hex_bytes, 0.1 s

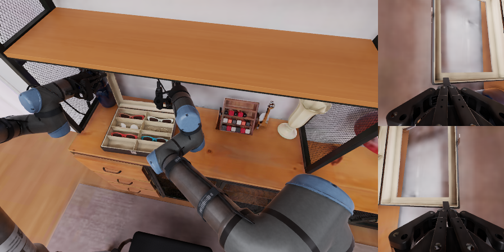R -67 583 599, -22 36 91, 5 -93 37, 0. L -393 583 646, 46 35 82, -4 93 -37, 0. Camera 855, 0 85 53, 100 0 0

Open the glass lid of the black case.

7F980280E800800800FF37FB7F8811800800800FFE
